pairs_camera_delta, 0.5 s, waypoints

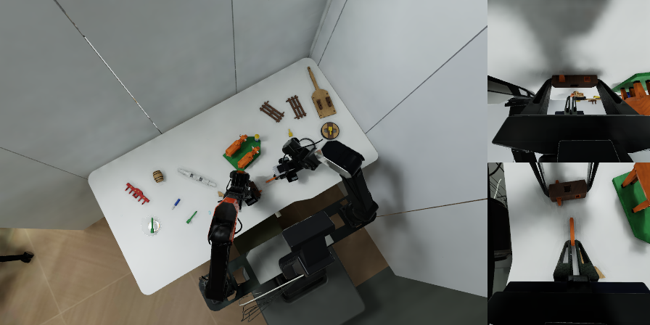R 143 62 1455, -59 44 68, -42 -89 20, 5. L 45 119 1457, 44 -6 90, -50 -84 19, 75. Camera 1462, 0 -22 -98

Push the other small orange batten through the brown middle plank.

R: position x=-31 y=-2 z=+8 rotation rx=-0.3 ry=-0.7 rz=-2.7 grip=-5 | L: position x=+0 y=+0 z=+0 rotation rx=+0.0 ry=-0.1 rz=+0.0 grip=-41
